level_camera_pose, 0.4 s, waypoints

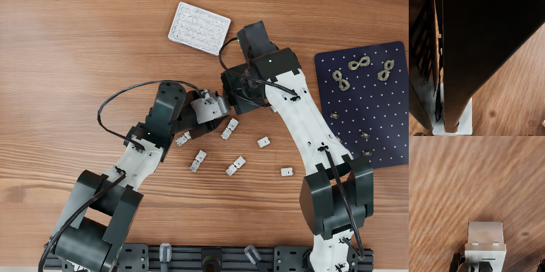R 46 866 91, -41 90 -15, 37 1 -93, 6. L 30 880 68, 77 59 26, 36 -6 -93, 38. Camera 894, -1 100 0, 100 1 0
R512716273459590485537501407006 L507720267577559526536494407038

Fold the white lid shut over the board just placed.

R513720273462591481538496407005 L505714268577556530537499407039
